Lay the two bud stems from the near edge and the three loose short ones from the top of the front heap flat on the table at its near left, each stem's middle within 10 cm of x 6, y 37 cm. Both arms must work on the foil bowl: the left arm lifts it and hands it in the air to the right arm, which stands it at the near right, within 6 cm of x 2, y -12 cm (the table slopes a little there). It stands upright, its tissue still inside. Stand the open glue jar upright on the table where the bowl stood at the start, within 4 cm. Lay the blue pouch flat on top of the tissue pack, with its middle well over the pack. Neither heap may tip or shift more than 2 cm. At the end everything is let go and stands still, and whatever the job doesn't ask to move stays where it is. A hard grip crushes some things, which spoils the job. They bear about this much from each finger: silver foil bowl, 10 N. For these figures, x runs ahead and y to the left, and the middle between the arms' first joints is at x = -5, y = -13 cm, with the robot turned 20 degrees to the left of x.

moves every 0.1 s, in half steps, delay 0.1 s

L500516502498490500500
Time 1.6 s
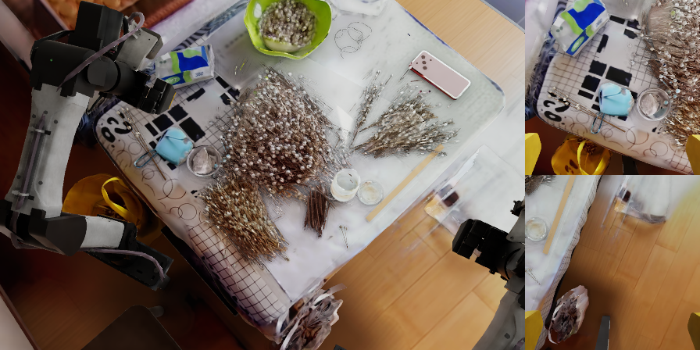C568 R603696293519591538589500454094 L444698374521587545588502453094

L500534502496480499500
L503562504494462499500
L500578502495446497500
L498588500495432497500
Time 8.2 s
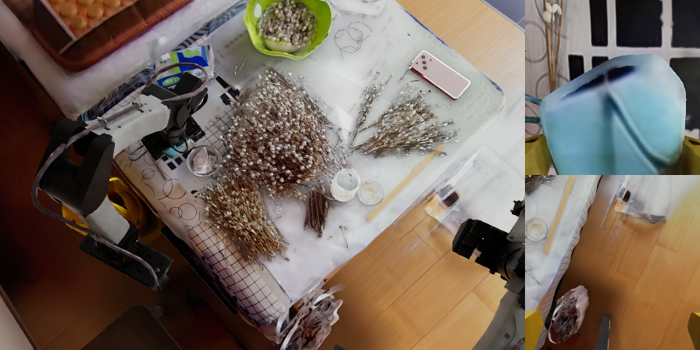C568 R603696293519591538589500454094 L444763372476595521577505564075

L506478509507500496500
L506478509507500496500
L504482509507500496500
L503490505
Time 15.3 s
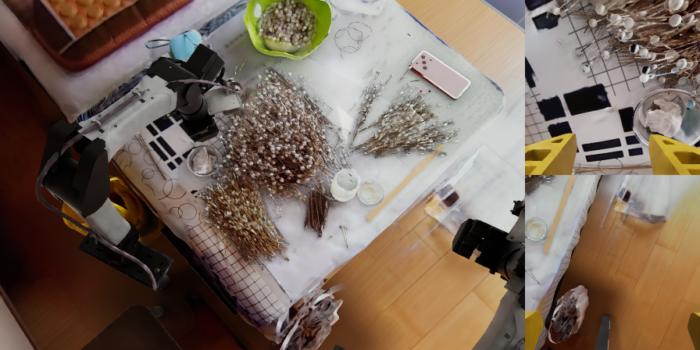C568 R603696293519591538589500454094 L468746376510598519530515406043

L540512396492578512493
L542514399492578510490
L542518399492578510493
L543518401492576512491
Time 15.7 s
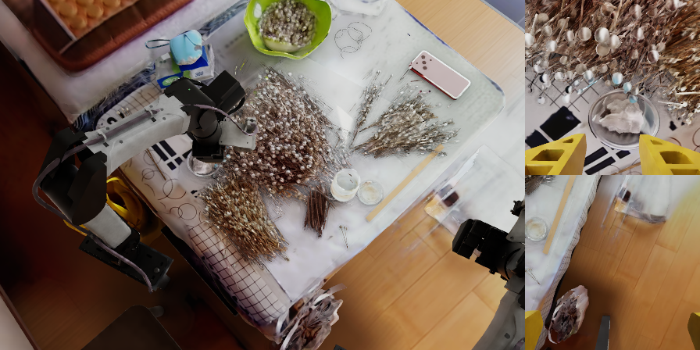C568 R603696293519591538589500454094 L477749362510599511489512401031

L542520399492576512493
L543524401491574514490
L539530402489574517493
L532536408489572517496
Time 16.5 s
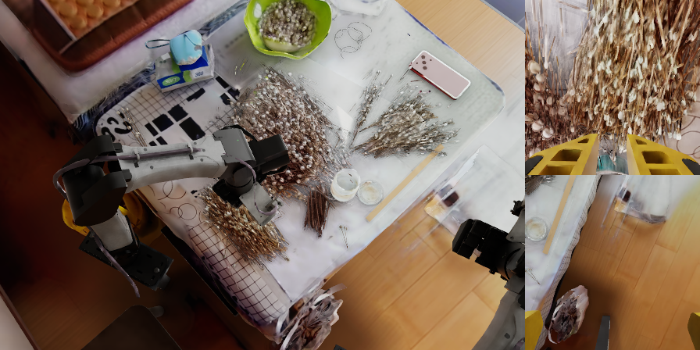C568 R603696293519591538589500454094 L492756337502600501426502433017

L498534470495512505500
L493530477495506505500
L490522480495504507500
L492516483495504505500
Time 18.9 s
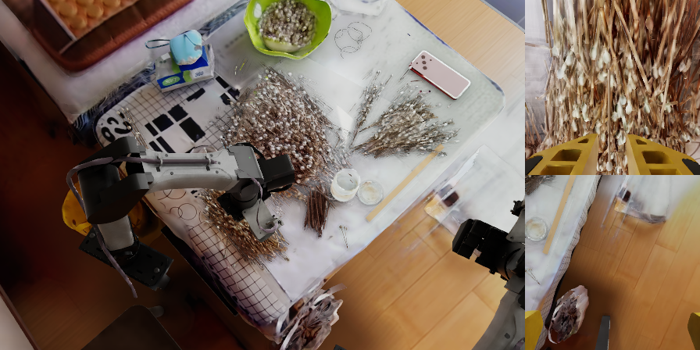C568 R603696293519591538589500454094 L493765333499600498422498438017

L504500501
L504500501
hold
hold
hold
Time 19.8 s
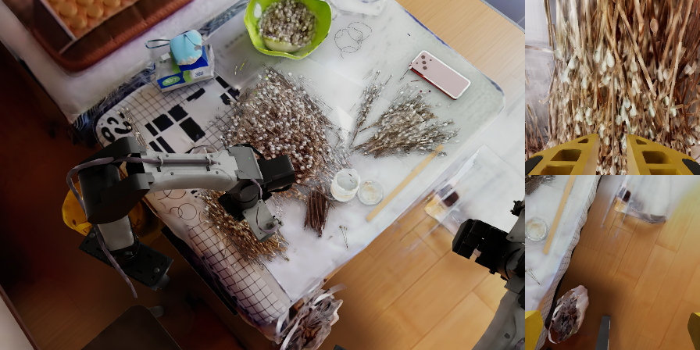C568 R603696293519591538589500454094 L493767333500600498421499439017

L498512500
L498512500
L498508500
L498508498
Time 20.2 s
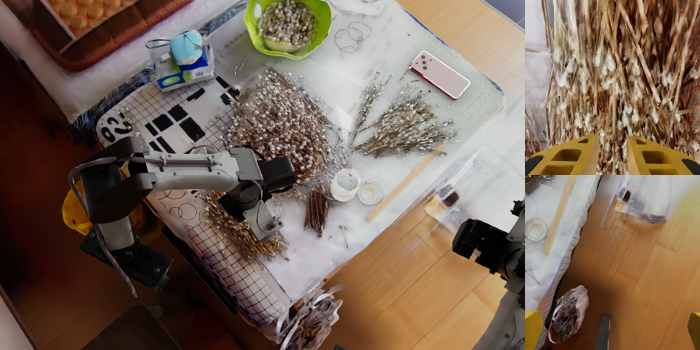C568 R603696293519591538589500454094 L493767333500600498421499439017

L498508498
L498508500
L498508500
L498508500
L498508498
L498508500
L498508498
L498508498
L498508498
L498508500
L498508500
L498506498
L498504498
L498504500500500500483
L498504500500500500483
L491504494
L491504496
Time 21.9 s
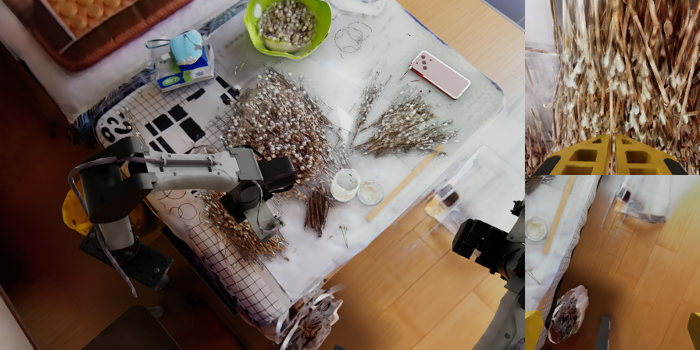C568 R603696293519591538589500454094 L494767334502600499421501439002

L491504496
L491504496
L502478500500500498499
L513452503502500491499
L511442502503500493499
L515434505504500491499
L522432510504500489499
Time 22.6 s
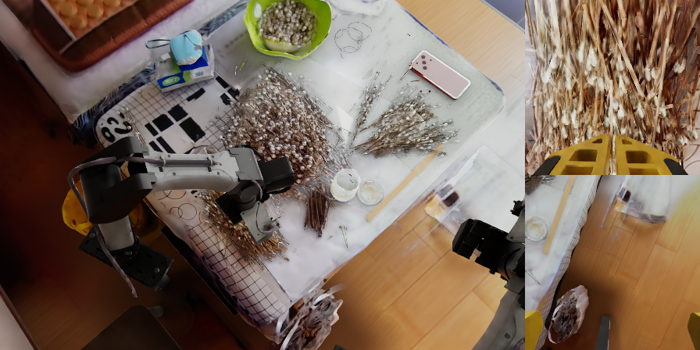C568 R603696293519591538589500454094 L490765332495600496421494439002

L525434511506500489499
L527446513505500487499
L530452514507500484499
L530456514507500484499
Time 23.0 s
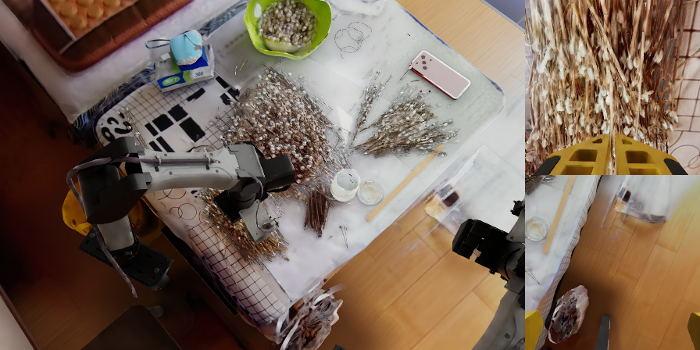C568 R603696293519591538589500454094 L490763331494600495421492439002

L530456514507500484499
L530456514507500484499
L530458514507500484499
L525466511507498486499
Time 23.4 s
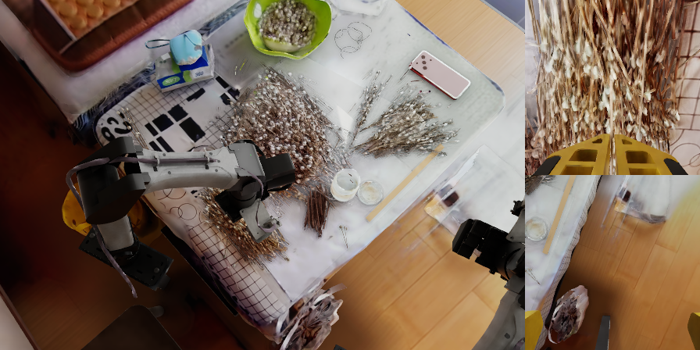C568 R603696293519591538589500454094 L492760332497600496420496440002

L512480508505498493499
L503492505
L501498504
hold
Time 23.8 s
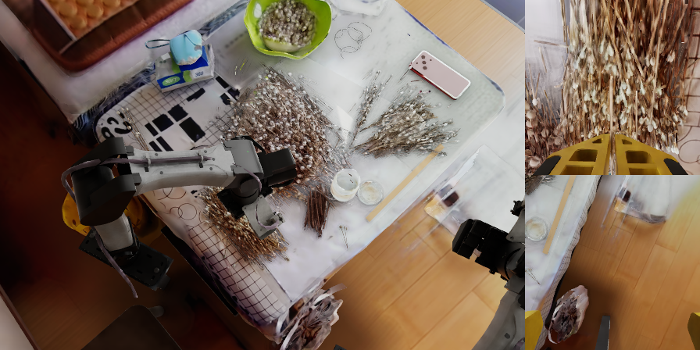C568 R603696293519591538589500454094 L494758333501600498420499440002

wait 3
L484500520502496500499
L470500535500492500499
L441500561500484500499
L417506581498480502499
L398516591499480504499
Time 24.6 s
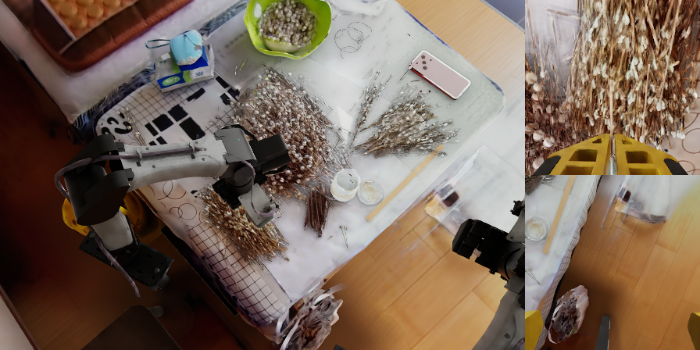C568 R603696293519591538589500454094 L486755345503600499429502430002

L393520594497482505499
L389524593497484507499
L393522592497484505499
L394522591497484505499
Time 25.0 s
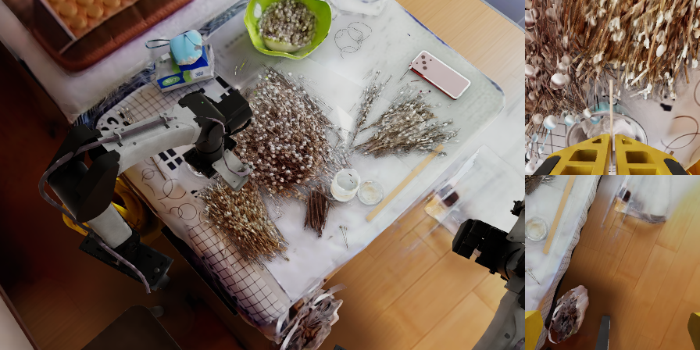C568 R603696293519591538589500454094 L470756360502600499440501420002

L397524593496484503499
L402526598496486503499
L406526606496486503499
L411538602496484501499
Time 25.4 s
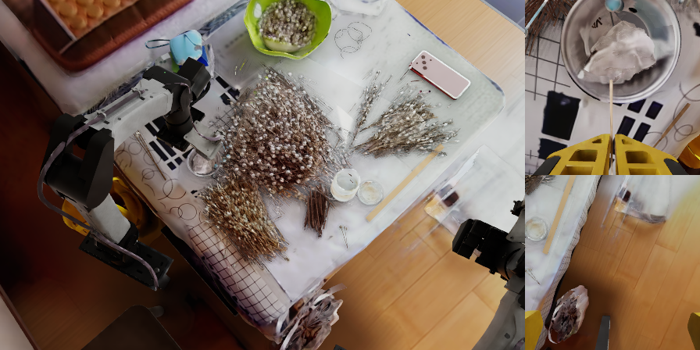C568 R603696293519591538589500454094 L453757377502600499453500412002

L414552598496484501499
L427572579496484501499
L438584566496486501499
L456578542494490501499
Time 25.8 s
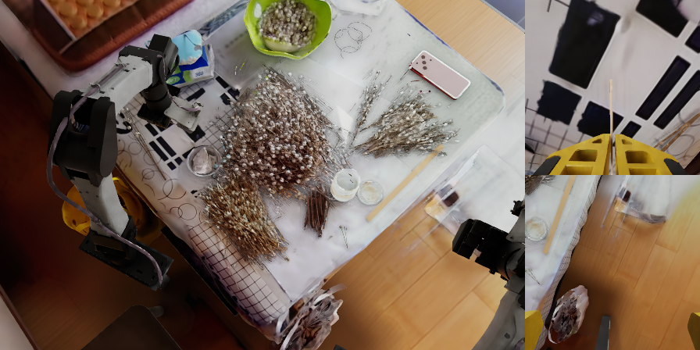C568 R603696293519591538589500454094 L439766393502600501466501406002

L469568527492494502499
L482554514494498501499
L489548508
L492538502
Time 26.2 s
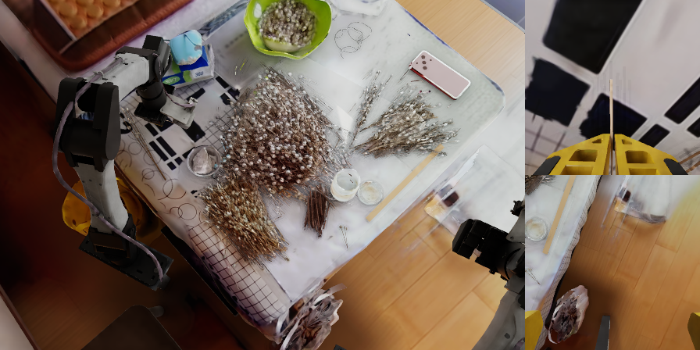C568 R603696293519591538589500454094 L437772397502600501468501405002

L491534494494500501499
L490530492494500501499
L490530492492500502499
L490530490492500500499
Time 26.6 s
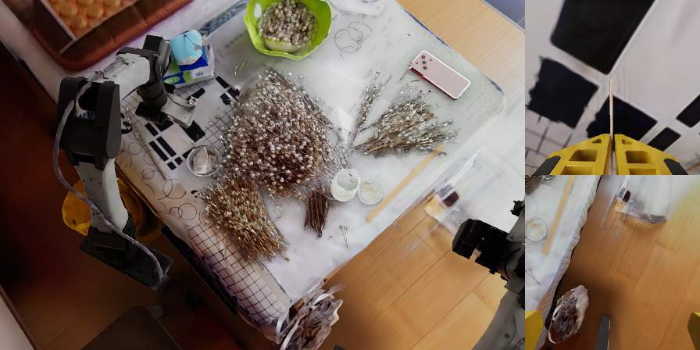C568 R603696293519591538589500454094 L437772397502600501469502405002

L490530490492502502499
L494524489494502501499
L498516490
L498512488
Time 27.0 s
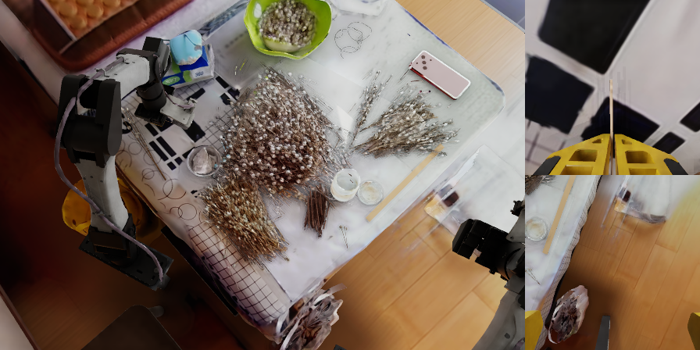C568 R603696293519591538589500454094 L436775397502600500468500405002

L498510490
L499506494
hold
hold
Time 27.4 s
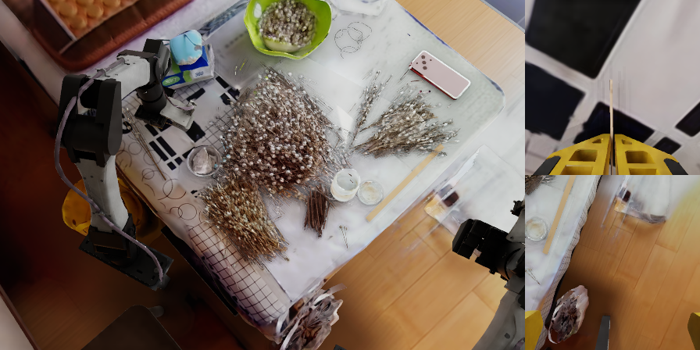C568 R603696293519591538589500454094 L436775396502600498468499405003

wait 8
L500502498498500500515
L500502498498500500515
L500502500500500500510
hold
hold
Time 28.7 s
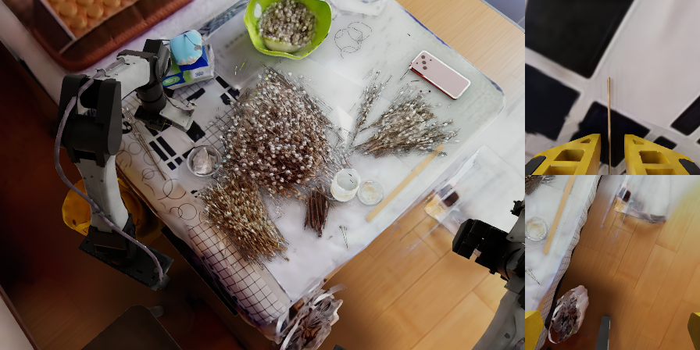C568 R603696293519591538589500454094 L435775395501600497468497405014

hold
L503472514508500498500
L505440525514500497500
L516420507510504498500
L527400490510510498500
L545390462509518496500
L566390443509526496500
L586410415507532496500
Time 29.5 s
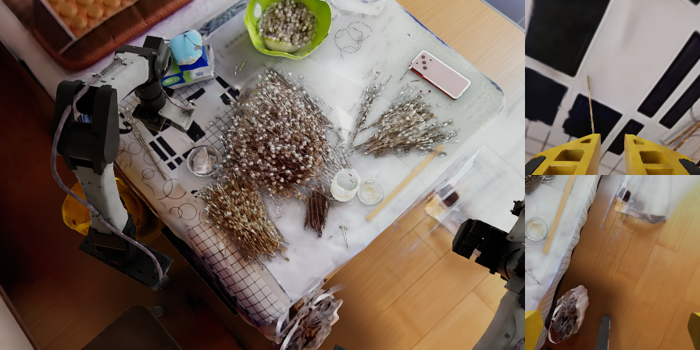C568 R603696293519591538589500454094 L440764389501600496462497408014

L594436393505532497500
L599454379505530497500
L599462377505528497500
L599466375505524497500
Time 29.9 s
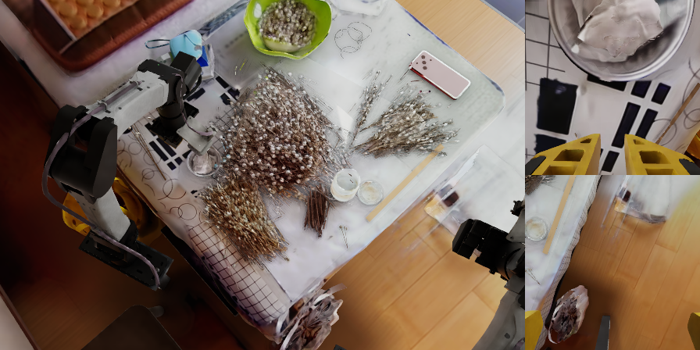C568 R603696293519591538589500454094 L457759371500600496442497419014

L595468376504522497500
L593470376504520497500
L591472379503518495500
L578480392503512495500
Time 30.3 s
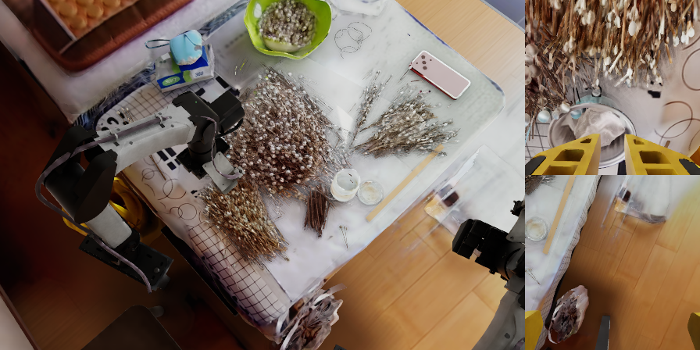C568 R603696293519591538589500454094 L476757348499600497425497433014

L562490407503508495500
L541498434501502496500
L527506455501500496500
L517514472
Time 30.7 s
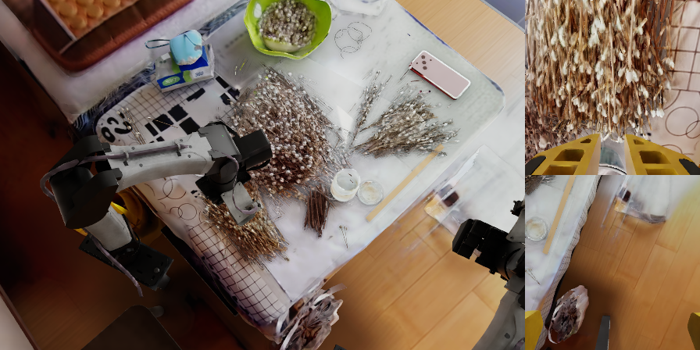C568 R603696293519591538589500454094 L483758339500600498422498437014

L512518477
L505510483
L503500487
L504494491
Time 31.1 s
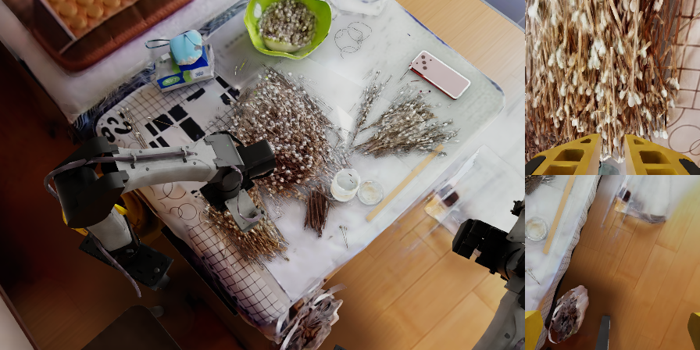C568 R603696293519591538589500454094 L484761337499600498423498437014

L504492491
L504492491
L504492491
L505492493
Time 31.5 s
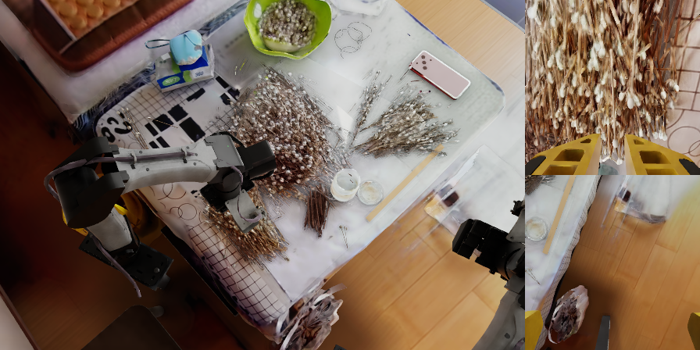C568 R603696293519591538589500454094 L484761336499600498423498437014

L503492495
L502492498
L502492498
L502492498
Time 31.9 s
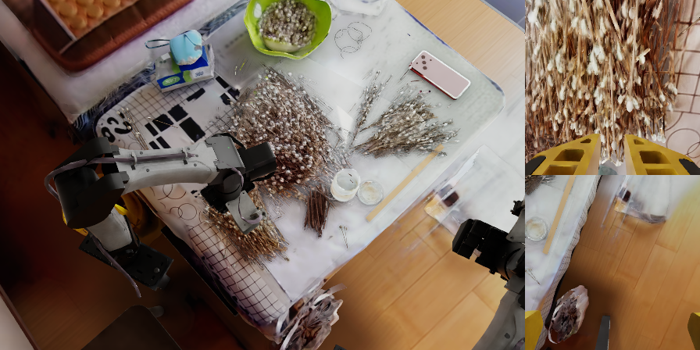C568 R603696293519591538589500454094 L484761336499600498423498436014

L504492499
L504494499
L504496499
L502496500
hold
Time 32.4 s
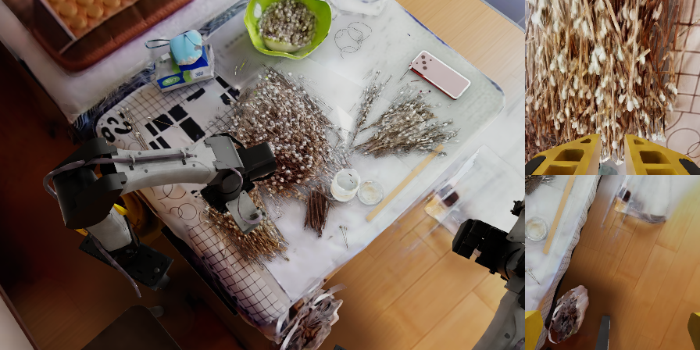C568 R603696293519591538589500454094 L484761336500600498423499436014

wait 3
L502510500500496500500
L504520497500492500500
L499528496500492502500
L494534493499494504500
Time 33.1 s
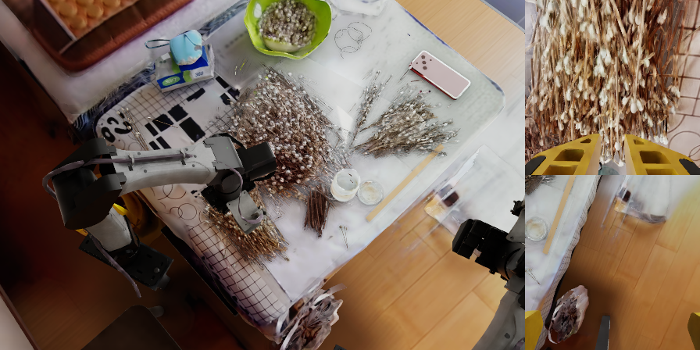C568 R603696293519591538589500454094 L486761336503600499424502435014

L491534494497496505500
L491532494497498507500
L491528496497500507500
L491524496497500507500
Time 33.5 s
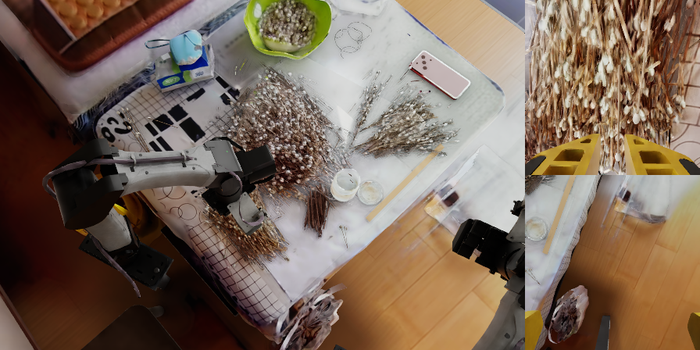C568 R603696293519591538589500454094 L486763336503600499425502434014

L491524496497500507500
L491524496497500507500
L491522496498500509500
L491522496498500509500
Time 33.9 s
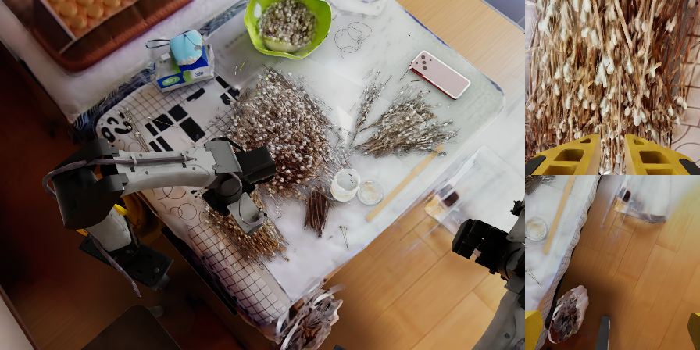C568 R603696293519591538589500454094 L486764335503600499425502434014

L491518496497500507500
L494510499
L498504500
hold
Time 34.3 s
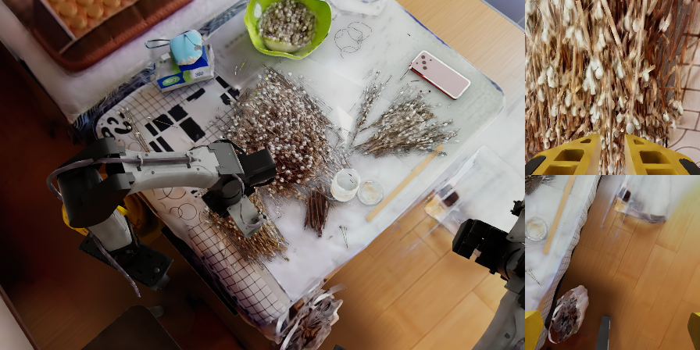C568 R603696293519591538589500454094 L484766335500600498425499434014

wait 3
L500504502
L500508502
L498510500
L496510499
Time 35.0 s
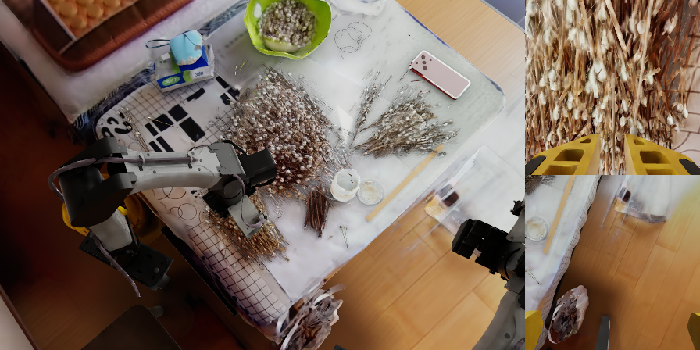C568 R603696293519591538589500454094 L485767335501600498425499434014

L496508501
L496508499
L496506499500500502485
L494504499500498502485
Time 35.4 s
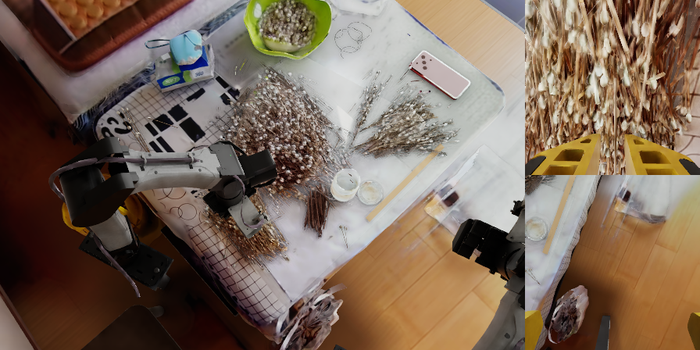C568 R603696293519591538589500454094 L485767335502600499425501434002

L491504498
L491504498
L493504497
L493504497
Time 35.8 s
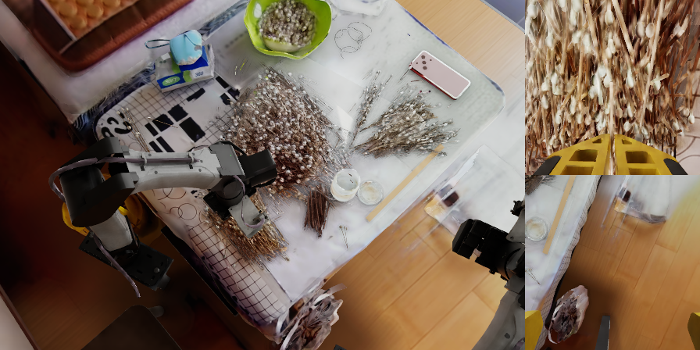C568 R603696293519591538589500454094 L485767335502600499425500433002

L502480502502500498499
L514454507504500491499
L511446506503502493499
L514436507503502493499
L520436510504502491499
L518440508504502491499
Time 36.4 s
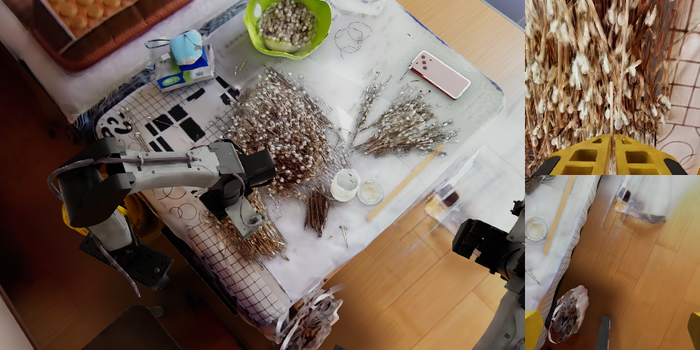C568 R603696293519591538589500454094 L482764334496600496426494433002

L520450510504502489499
L525458511505502487499
L527462513507502484499
L527464513507502486499
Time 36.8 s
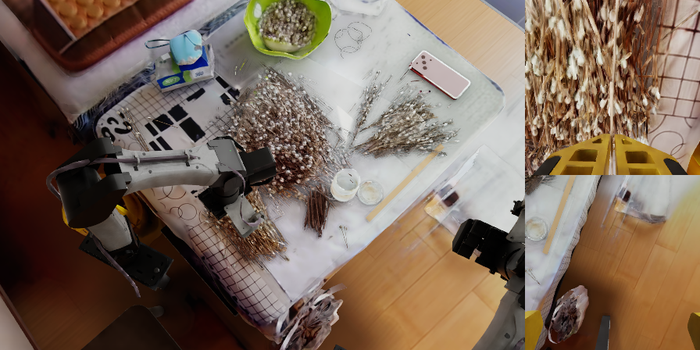C568 R603696293519591538589500454094 L482762334495600496426494433002

L525464513505502487499
L525464513505502487499
L520470510506500489499
L511482506503500493499
L505494503
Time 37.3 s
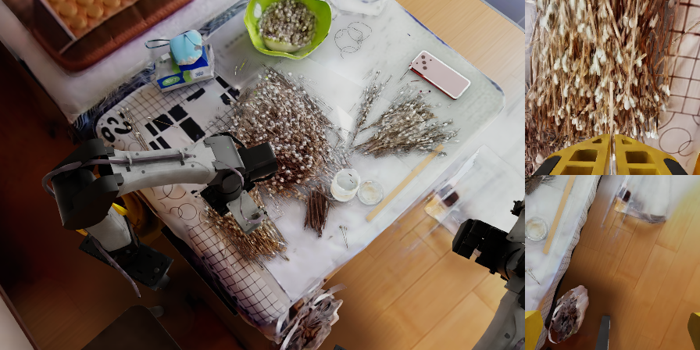C568 R603696293519591538589500454094 L485758335501600498425499433002

hold
hold
hold
L485500517500496500499
L470498533500492500499
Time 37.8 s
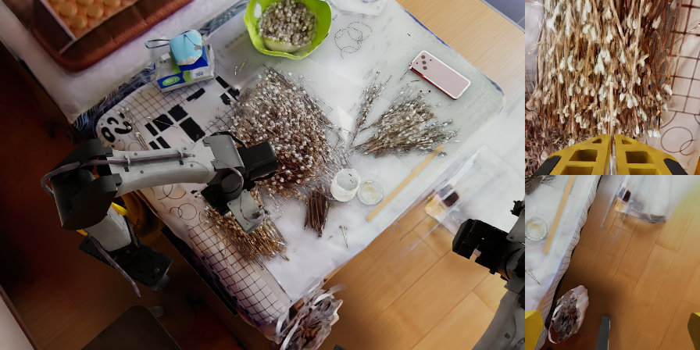C568 R603696293519591538589500454094 L485758335501600498425500433002

L445500560500486500499
L425502579500482502499
L405512591499478504499
L394520591497480505499
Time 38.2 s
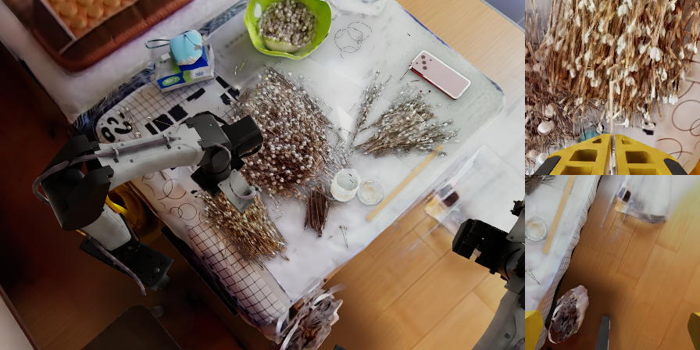C568 R603696293519591538589500454094 L474756352503600500437502422002

L391524592495480505499
L394524591495482505499
L401526592495482505499
L406526599495482503499
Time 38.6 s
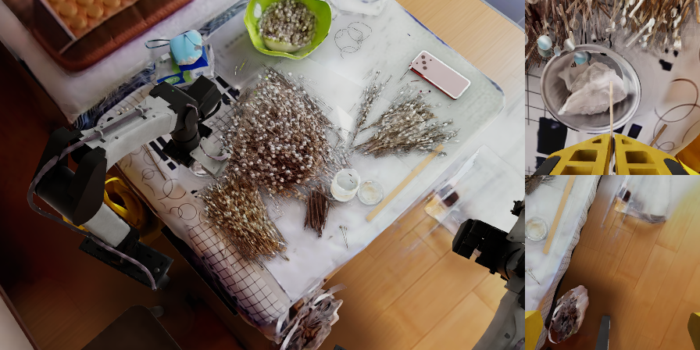C568 R603696293519591538589500454094 L457757366502600499449500414002

L415536602498482500499
L419548601498482500499
L431568580496484501499
L441580568496484501499
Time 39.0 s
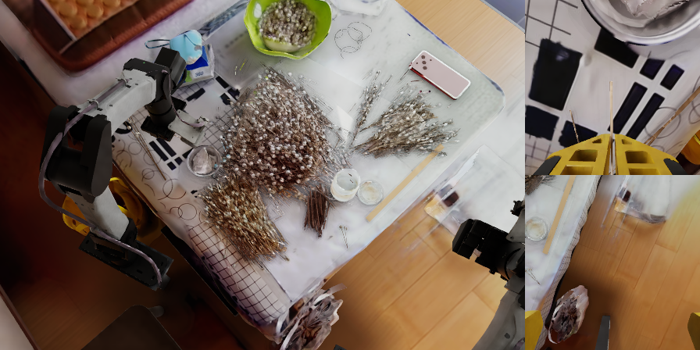C568 R603696293519591538589500454094 L443762384502600500462501408002

L458574542494488501499
L471564527494490501499
L484550513496494501499
L491544508
